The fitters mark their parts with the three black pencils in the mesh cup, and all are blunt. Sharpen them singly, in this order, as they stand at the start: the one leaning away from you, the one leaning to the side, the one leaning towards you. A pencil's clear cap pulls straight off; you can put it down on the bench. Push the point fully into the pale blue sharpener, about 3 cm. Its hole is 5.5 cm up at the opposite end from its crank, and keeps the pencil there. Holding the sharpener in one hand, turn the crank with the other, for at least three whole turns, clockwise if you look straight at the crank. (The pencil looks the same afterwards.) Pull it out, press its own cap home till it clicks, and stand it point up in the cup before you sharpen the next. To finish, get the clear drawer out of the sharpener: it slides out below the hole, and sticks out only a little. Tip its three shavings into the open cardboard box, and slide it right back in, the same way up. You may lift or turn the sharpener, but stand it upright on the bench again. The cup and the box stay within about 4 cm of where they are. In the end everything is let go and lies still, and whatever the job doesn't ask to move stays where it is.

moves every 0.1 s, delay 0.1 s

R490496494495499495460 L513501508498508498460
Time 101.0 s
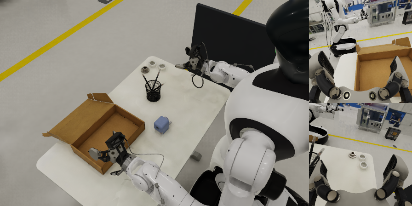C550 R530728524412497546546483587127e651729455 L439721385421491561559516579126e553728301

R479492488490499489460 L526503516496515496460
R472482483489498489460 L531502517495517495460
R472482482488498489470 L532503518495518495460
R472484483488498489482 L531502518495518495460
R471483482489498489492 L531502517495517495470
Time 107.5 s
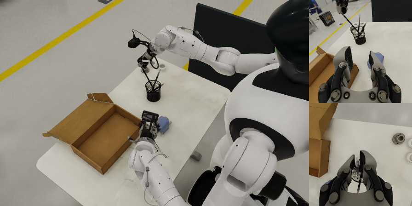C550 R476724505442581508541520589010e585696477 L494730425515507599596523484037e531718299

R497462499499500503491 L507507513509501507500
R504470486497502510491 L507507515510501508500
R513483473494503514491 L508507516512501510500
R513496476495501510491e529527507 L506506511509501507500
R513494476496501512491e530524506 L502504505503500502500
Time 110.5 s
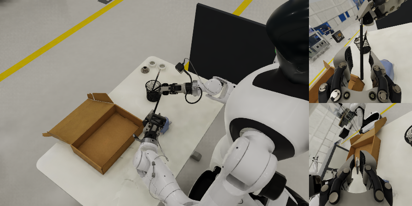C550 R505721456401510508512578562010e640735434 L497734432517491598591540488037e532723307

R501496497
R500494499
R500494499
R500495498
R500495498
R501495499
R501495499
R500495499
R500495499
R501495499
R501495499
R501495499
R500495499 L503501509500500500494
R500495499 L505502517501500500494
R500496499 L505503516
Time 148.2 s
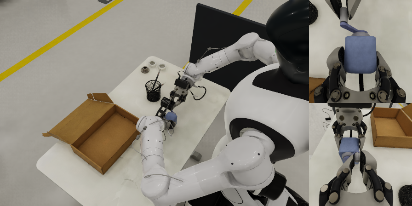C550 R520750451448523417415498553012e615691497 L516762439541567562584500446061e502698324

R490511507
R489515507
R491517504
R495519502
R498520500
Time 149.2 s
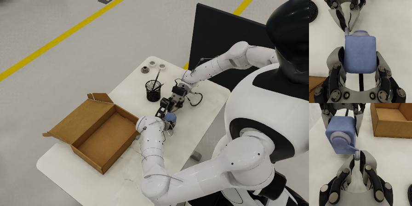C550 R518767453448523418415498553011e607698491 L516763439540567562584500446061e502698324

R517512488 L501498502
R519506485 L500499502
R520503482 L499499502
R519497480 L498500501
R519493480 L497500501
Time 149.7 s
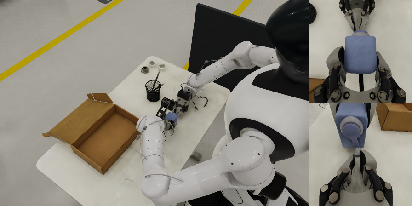C550 R526771450447525419416497554011e613698493 L517762439541567562584499445061e503698325

R517488481 L497500501
R515484482 L497500501
R512480484 L497500501
R510477486 L497500501
R505475489 L497500500
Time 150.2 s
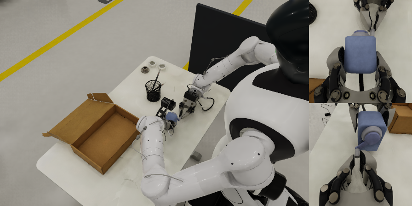C550 R533765445448525419416498554011e621694497 L517762439541567562584499445061e503698325

R502474490 L498500500
R498473493
R495472495
R491473498
R488474501
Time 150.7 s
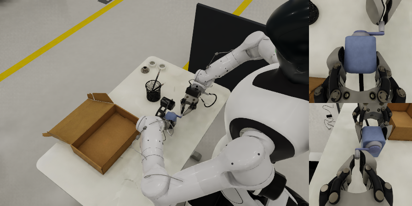C550 R533756444449525418415499553011e624689499 L516762439540567563584500446061e502698324

R484478504
R482481506 L503500500
R480487509 L503499500
R479492511 L503498501
R480497510 L501498502
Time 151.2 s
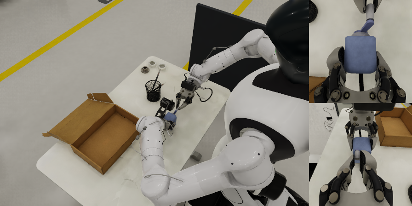C550 R526749448449524418415499553011e621688499 L516763439540567562584500446061e502698324

R481500509 L501499502
R482504508 L500499501
R483507507
R486511505
R488514504
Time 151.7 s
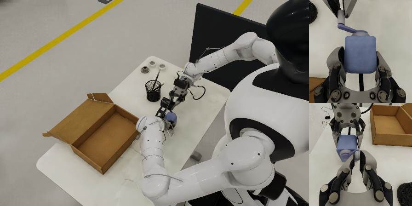C550 R518753454448524418415498553011e612691496 L516763439541567562584499446061e502698324

R492516502
R494518501
R498519499
R501520497
R505519496
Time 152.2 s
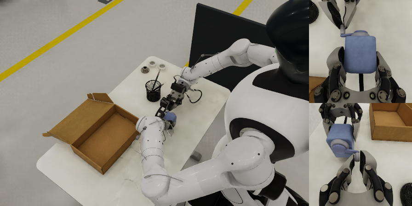C550 R516763454449523417415499552011e607697492 L515763439540567562584500446061e502698324

R507519495 L502499501
R511517493 L502499501
R514515491 L501498501
R518510488 L500498501
R519507484 L498499501
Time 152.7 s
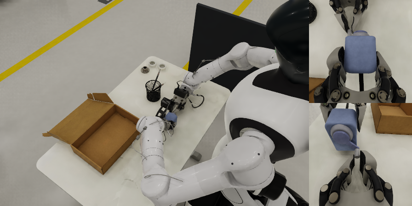C550 R521770452447524419416497554011e609699491 L517763439541567562584499445062e503698324

R513502486 L496500501
R511498485 L495501501
R511495485 L494501501
R511494484 L494501501
R507495487 L495501500
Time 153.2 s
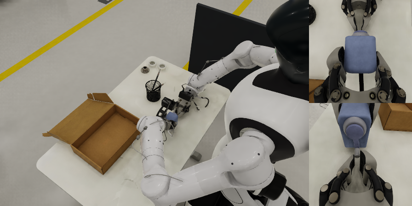C550 R527771449447525419416498554011e614698493 L518762439542566562583499445062e503698325

R509491486 L495501500
R513487484 L495501500
R509489486 L495501500
R502492490 L495501500
R500495492 L496500500
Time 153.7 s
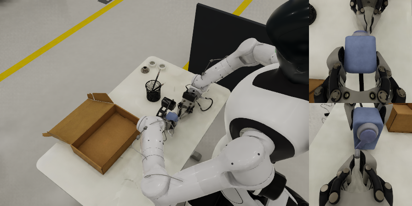C550 R531769447448525419416498554011e618697495 L517762439541566562584499445061e503698324

R500495492 L497500500
R500495492 L498500500
R500495493
R500495493
R500496493
R500496493
R500496493
R500496493
R500496493
R500496494
R500497496
R500498497
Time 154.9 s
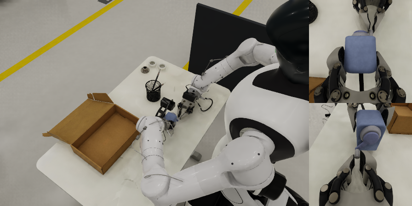C550 R531768445448524418415498553011e618697495 L516763439540567562584500446061e502698324

R500498497
R500498497
R500499498
R499499498
R499499498
R499499498
R500499498
R500499498
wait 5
R499499499500500500525
R499499499500500500525
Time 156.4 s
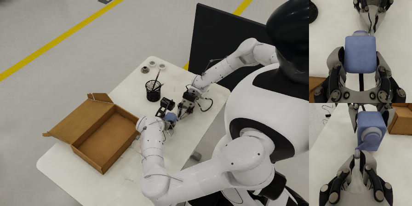C550 R531767444448523418415498553018e618697495 L516762439541567563584499446061e502698324

R500501502501501500518
R500502503 L498501498
R500501503 L498501499
R500502503 L499501499
R500502504 L499501499
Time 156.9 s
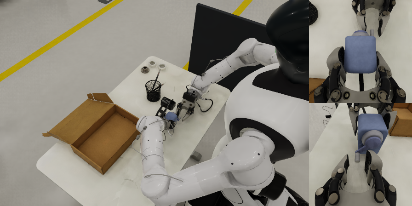C550 R530767444448523418415498553036e619696496 L516762440541566563584499446061e503699325

R500502504 L499501499
R508501516501500499540 L499506499
R515500528502500498540 L499511499
R505493528509501495537 L499515499
R493485520514502492518 L499515499
R486473508514500492507 L500510499499501500524
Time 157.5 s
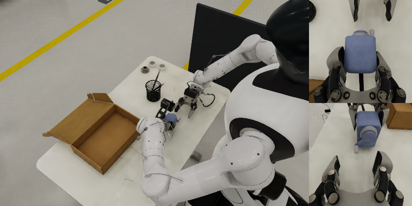C550 R532764451450535421415499553083e621691498 L516766440540567563584500446061e503700325

R486474506514500492500 L500504499499501500524
R483482498515500492500 L499502499500500500521
R482490489514500492500 L498502498500500500505
R482499478513499493500 L491501485
R483505476512499493500 L484500475
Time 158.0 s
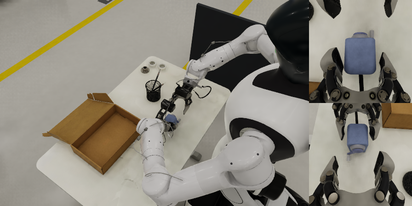C550 R524757447457560433415499553084e619682501 L516767438542566562583499445084e503700325

R489506482507499495500 L485501479
R492508489504500498500e489507495 L490499484500500500460
R494512494503501499500 L491499484501500500460
R493511494 L489500483500499500462
R494508500502501499500 L494501488500500499481e497492493
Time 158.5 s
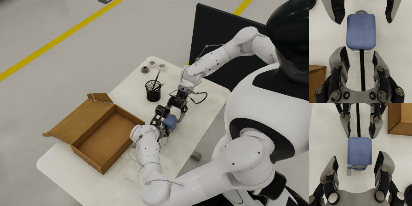C550 R520760438461566436414499551084e611684499 L509766429541566563584500446043e503697318

R494509503 L496501492503500498492e498494495
R494509503 L495503492504500498500
R495510503 L493505490503499498500
R496509504 L495505491503500497500
R496509503 L495504492503500497500
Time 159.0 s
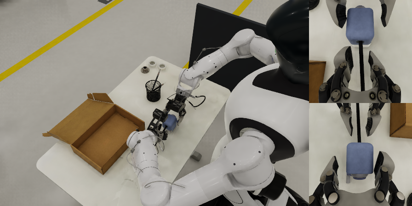C550 R518763435461567437414499552084e608686497 L508765426544559568584500445035e503696315

R496509503 L494504492503499498500
R496508504 L495504493502499498500
R498507506501502499460 L497504495501499499466e498496499
R499505508501502500460 L498503497500500500466e497495501
R499505508501501500460 L498502497499500500478
